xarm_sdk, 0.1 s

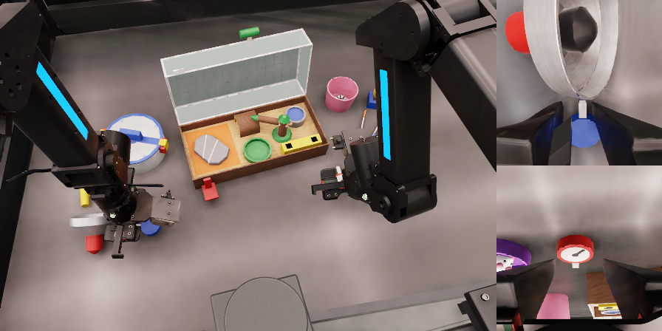R 322 -236 25, 57 -3 -82, 9 100 2, 51. L 324 200 16, -3 2 -100, 97 -24 -3, 30. Camera 32 38 713, 47 -11 -88, -24 -97 0
right.set_servo_cartesian([322.0, -235.9, 24.7, 178.3, 34.5, 174.1])
right.set_gripper_position(519)
left.set_servo_cartesian([323.6, 199.8, 15.8, -178.4, -0.5, 76.3])
left.set_gripper_position(299)

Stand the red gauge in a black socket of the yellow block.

right.set_servo_cartesian([319.3, -237.5, 14.4, 178.6, 33.6, 173.8])
right.set_gripper_position(525)
left.set_servo_cartesian([325.5, 199.6, 14.5, -178.7, -0.6, 76.2])
left.set_gripper_position(309)
